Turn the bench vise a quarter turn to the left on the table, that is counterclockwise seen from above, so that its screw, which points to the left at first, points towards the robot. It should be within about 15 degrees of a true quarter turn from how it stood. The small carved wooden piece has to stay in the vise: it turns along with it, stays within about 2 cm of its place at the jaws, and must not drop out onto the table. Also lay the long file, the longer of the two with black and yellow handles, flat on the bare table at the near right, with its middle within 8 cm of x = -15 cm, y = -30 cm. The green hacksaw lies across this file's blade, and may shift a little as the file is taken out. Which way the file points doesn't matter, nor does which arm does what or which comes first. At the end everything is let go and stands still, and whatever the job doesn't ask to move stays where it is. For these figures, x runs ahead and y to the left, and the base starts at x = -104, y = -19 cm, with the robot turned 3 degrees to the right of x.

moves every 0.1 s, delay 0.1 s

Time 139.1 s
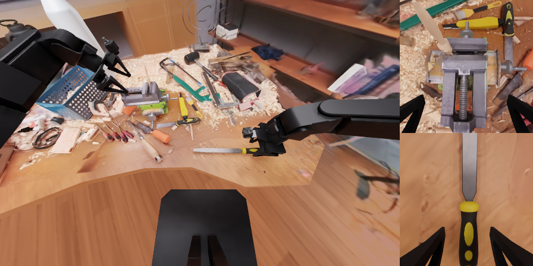C560 R552605293474596500502501600054e632525273 L431583355559580510515502401100e390540282

R518463500 L514518506499500494500
R515473502 L508513502499499496500
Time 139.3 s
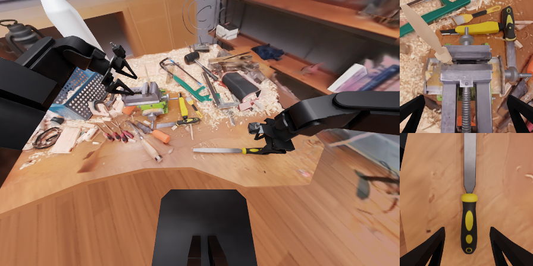C560 R555599293473596499502502600054e634521270 L434586356561578510514501401100e394544284

R514477502 L506512500499499497500
R514479498 L504511499
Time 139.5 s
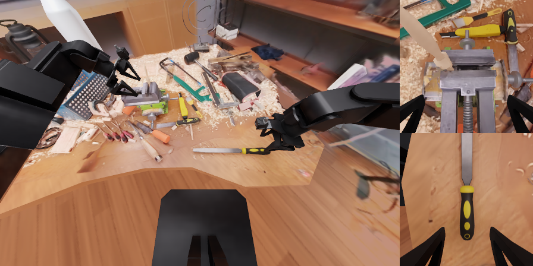C560 R557595292473596499502502600054e636518266 L436588357562578510514501401100e395547285

R515478501 L505510499e500503498
R513482500 L505510498e499500499
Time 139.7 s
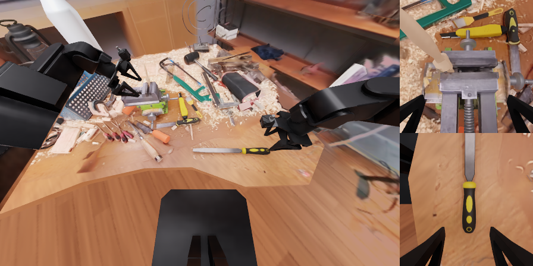C560 R560591293473596500502501600054e638516264 L438589357564576510514501401100e396547285

R510485499e508497483 L501507497
R507489500 L500503498
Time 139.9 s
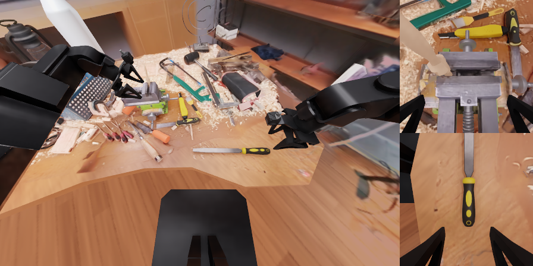C560 R561590293474596500502501600054e639515262 L438591357563577509514500401100e396547285

R504494500 L500505499
R503499497 L503507499
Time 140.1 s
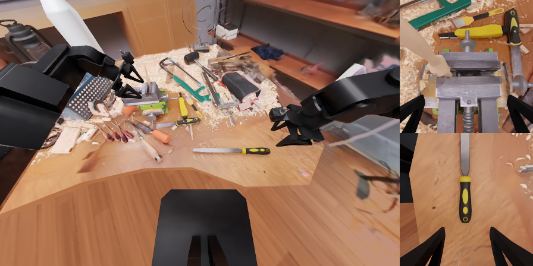C560 R562587294473596502503498600054e639515260 L438591357562578510514501401100e396548285

R503500496 L507507499e499501499
R503500496 L506510497e499500499
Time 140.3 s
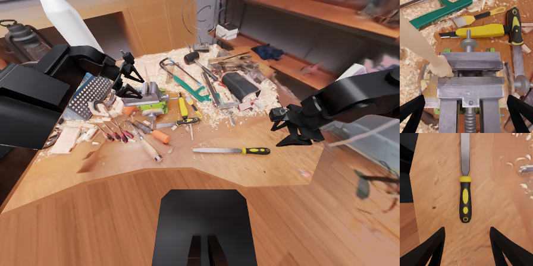C560 R562587294473596502503499600054e639515260 L439591358564576510515501401100e396548286

R503500496 L502510496
R503500497 L500506498
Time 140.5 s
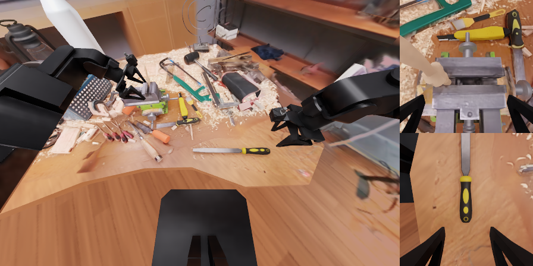C560 R562587293473596502503499600054e640515260 L440593357563577509514500401100e397548286

R501499499 L500503498
R500499499 L501503498
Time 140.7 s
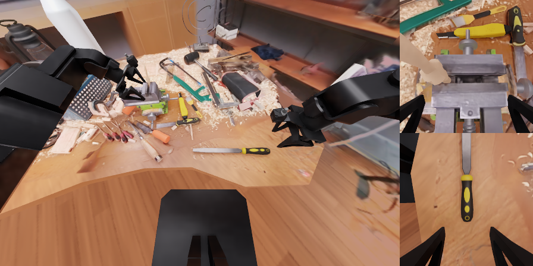C560 R562587293473596502504499600054e640515259 L440594357563577509514500401100e397548286

L501503498
L501503497e497499498
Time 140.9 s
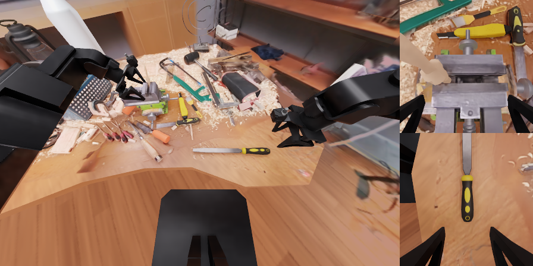C560 R562587293473596502503499600054e640515259 L440594357563577510514501401100e397548286

L501503498e497498498
L496503497
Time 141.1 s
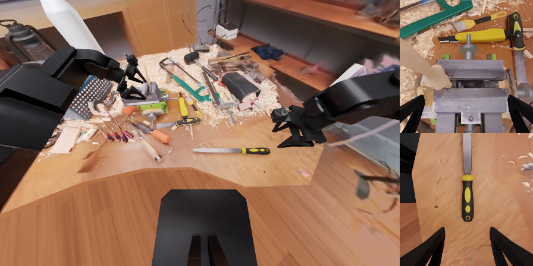C560 R562587293473596502503499600054e640515259 L441594357564576510514500401100e397548286

L497499499
L498499500
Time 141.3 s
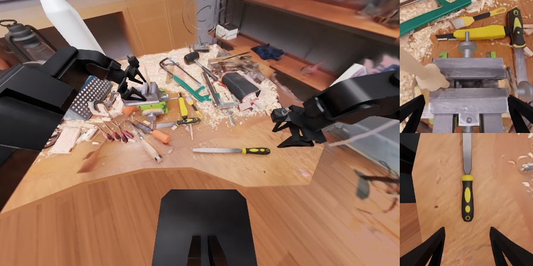C560 R562587293473596502503499600054e640515259 L442594357564576509514500401100e397548286

L497499499
L496500500
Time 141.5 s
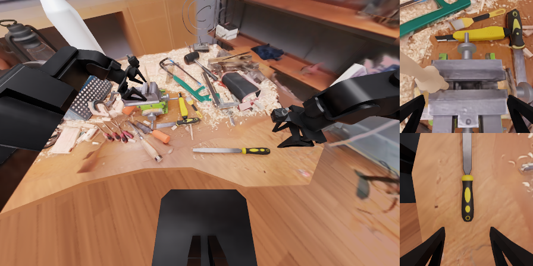C560 R562587293473596502504499600054e640515259 L442594357564576509514500401100e397548286

L496500500
hold
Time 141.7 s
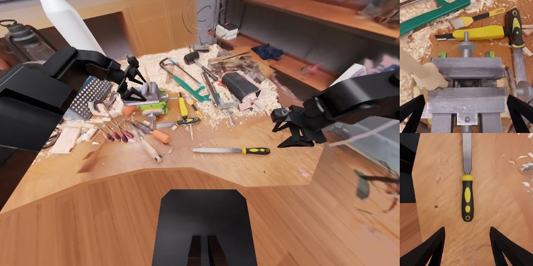C560 R562587293473596502504499600054e640515259 L441594357564576509514500401100e396548286

hold
hold
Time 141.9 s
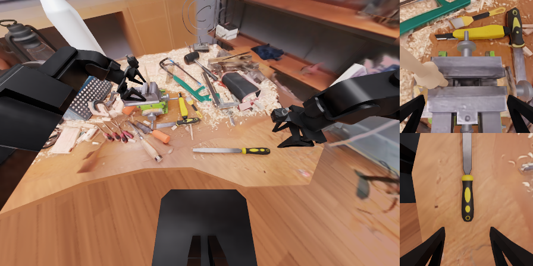C560 R562587293473596502504499600054e640515259 L441594357564576509514500401100e396548286

hold
L499500500500499501460
L499500500500499500460
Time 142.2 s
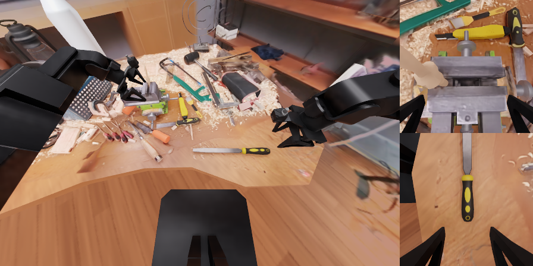C560 R562587293473596502504499600054e640515259 L441595357563577510515500401085e396548285

L501498498500501499460
L501498501500500500460
